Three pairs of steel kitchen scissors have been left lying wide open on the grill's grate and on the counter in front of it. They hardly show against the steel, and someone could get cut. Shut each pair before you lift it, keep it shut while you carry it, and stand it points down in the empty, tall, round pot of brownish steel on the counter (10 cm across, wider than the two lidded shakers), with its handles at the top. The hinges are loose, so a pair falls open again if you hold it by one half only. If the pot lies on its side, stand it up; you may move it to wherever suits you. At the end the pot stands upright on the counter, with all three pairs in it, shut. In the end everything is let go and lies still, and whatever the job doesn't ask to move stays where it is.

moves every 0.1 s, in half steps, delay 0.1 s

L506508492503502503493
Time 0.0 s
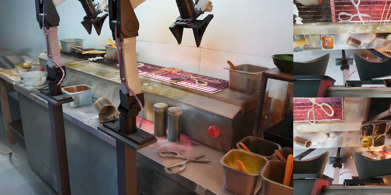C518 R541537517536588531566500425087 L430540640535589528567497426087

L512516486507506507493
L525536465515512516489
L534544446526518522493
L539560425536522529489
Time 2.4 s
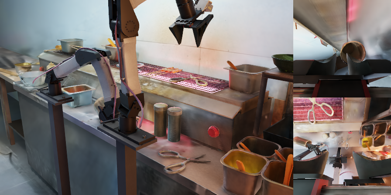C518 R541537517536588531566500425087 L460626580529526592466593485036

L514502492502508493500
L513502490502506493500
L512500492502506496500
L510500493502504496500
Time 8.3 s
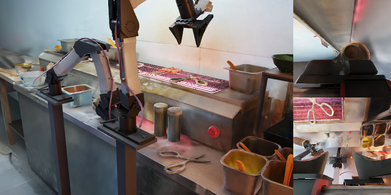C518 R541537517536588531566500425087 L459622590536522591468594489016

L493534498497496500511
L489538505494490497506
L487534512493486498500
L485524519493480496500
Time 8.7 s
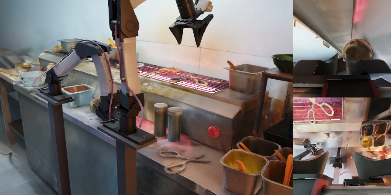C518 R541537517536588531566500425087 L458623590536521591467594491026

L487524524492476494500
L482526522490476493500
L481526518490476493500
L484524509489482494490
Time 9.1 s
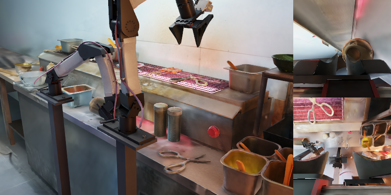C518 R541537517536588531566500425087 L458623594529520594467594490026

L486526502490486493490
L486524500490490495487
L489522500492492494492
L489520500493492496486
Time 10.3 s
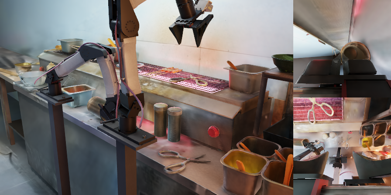C518 R541537517536588531566500425087 L456626595523523595470594485004

L501468499
L504470499
L504470499
L504470499
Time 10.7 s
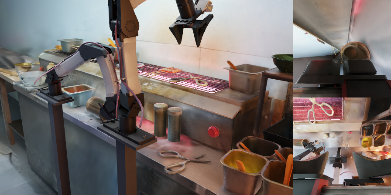C518 R541537517536588531566500425087 L455626595522524595470594483004

L504470499
L507474499
L508480500503504503496
L504486502504504504496
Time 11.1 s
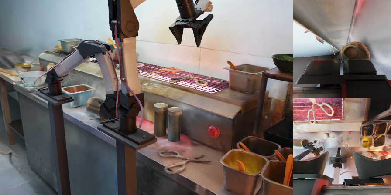C518 R541537517536588531566500425087 L455623594521525594473594480004

L504490502506504506496
L504492502504504504496
L506494500504504502496
L506496500
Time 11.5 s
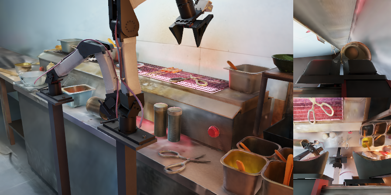C518 R541537517536588531566500425087 L455622594521525595471594482004

L506498500
hold
hold
hold
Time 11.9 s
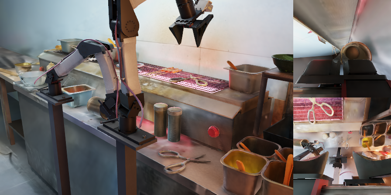C518 R541537517536588531566500425087 L456622594522524595471594483004

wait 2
L500498500496500498496
L500494500494500497496
L500486500489500491496
L499478499483498488496
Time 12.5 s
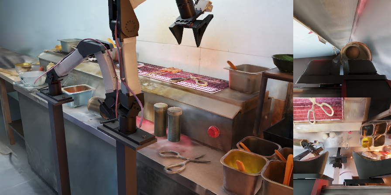C518 R541537517536588531566500425087 L456621594524525594471594482004

L499470499478498485496
L499466499472496482496
L496464498468494481496
L496462498464494479496
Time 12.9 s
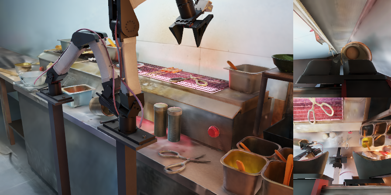C518 R541537517536588531566500425087 L457616594527532591482594472004

L497466497461494479496
L499468496461496479496
L500474494461496479496
L500478494461496479496
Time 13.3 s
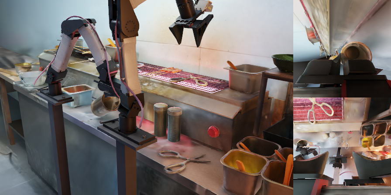C518 R541537517536588531566500425087 L458608593531547583498587451004

L503484494461494476496
L506486492462492475496
L509490489461492473496
L512494486463492472496
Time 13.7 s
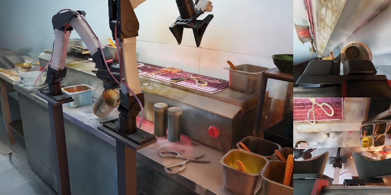C518 R541537517536588531566500425087 L458604593534556575509578438004

L513496485461490471496
L515498483463490469496
L516502482461488468496
L519502479460486466496
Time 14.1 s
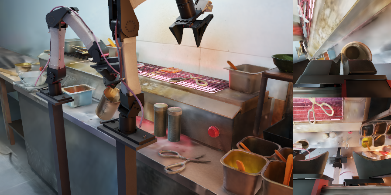C518 R541537517536588531566500425087 L459602593540563567522564426004

L520504478460484464496
L522506477460484464496
L523506475460482464496
L526506475460482464496
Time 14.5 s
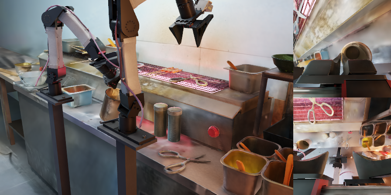C518 R541537517536588531566500425087 L461602592545566560534550420004

L529506472461480462496
L530504471463480461496
L530504471464480462496
L530504471464478462496
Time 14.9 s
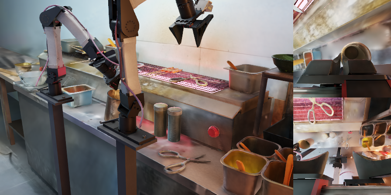C518 R541537517536588531566500425087 L463603590550566557546536418004

L533504471464478462496
L533506471464478462496
L533506471467478465496
L533506471470478468496
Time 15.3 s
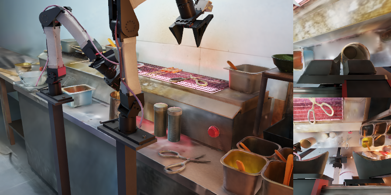C518 R541537517536588531566500425087 L465604589553564555555524420004

L532506473472478471496
L532510473475480474496
L529510475479484478497
L529508478482486481497
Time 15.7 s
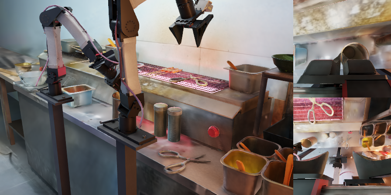C518 R541537517536588531566500425087 L466605588554564556563514423004

L526506478485490484497
L528504477485492484497
L528504477486494485497
L528504477485494487497
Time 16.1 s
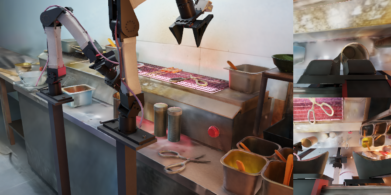C518 R541537517536588531566500425087 L467605588553563557566511426004

L520502478488496490497
L518500481490498493497
L513498482492502494497
L510496488493502496497
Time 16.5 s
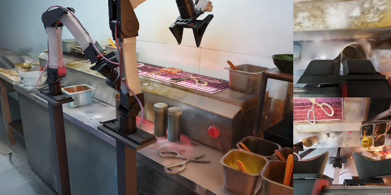C518 R541537517536588531566500425087 L469606587554563556568506427004

L506496492
L504496496
L504494499
L503494500
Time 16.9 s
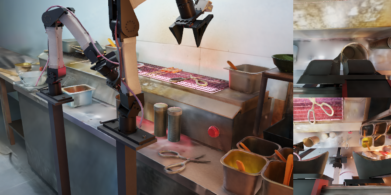C518 R541537517536588531566500425087 L470606585555564554568504427004

L503494500
L501494501
L501494501
L501496501
L501496501
L501496501
L501496501
L501496501
L501496501
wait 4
L500502503
L500508503499500499497
L499514501497500497497
L494522503
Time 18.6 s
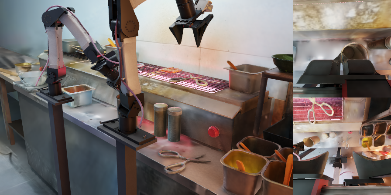C518 R541537517536588531566500425087 L471605585557563553568501426004

L486530505497500503497
L479538509498500507497
L474540511498500510497
L471542511500500511497
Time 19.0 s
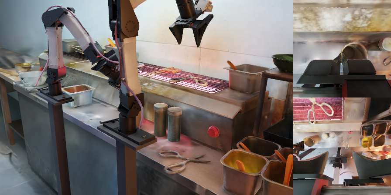C518 R541537517536588531566500425087 L474605584560560552568496426004

L473540509500500511515
L473538509500500511515
L470540512501500513524
L467542512501500516513
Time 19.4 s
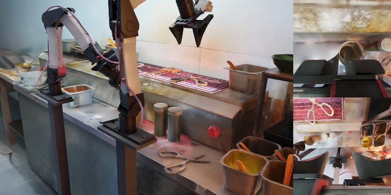C518 R541537517536588531566500425087 L474604584561560552567495426020

L469540508500500514507
L477532505500500511500
L483524502498500510500
L490518501500500508500
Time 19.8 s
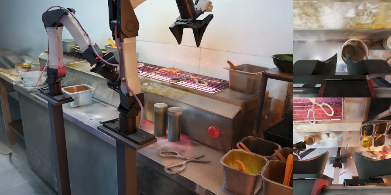C518 R541537517536588531566500425087 L471608585559562552568498426029

L496510501
L499506501
hold
hold
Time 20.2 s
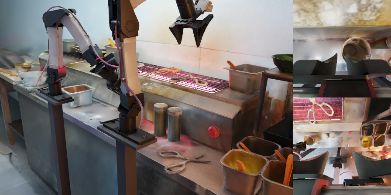C518 R541537517536588531566500425087 L470609585558563552568499426029

L496490498500500500511
L493476496501502501511
L497444494499498501506
L507410490497496497500
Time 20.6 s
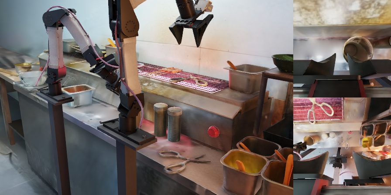C518 R541537517536588531566500425087 L466609586552566554568506427040

L546378508490484493500
L577356529485472493500
L592358562480460494505
L590378580479456498505
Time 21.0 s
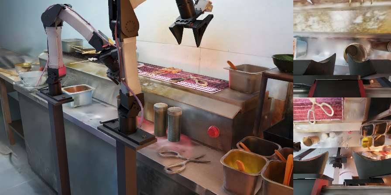C518 R541537517536588531566500425087 L470594590541571557575509434041

L578408597479454501514
L572418605476452498511
L562430615476450495517
L558438622476450492511
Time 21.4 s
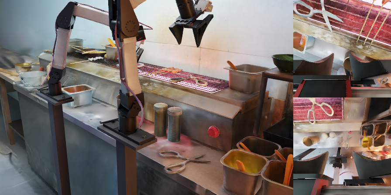C518 R541537517536588531566500425087 L480579612515580558591512461060

L542452626476450489517
L530464628478450488511
L508482630478448485516
L496496633479448484510
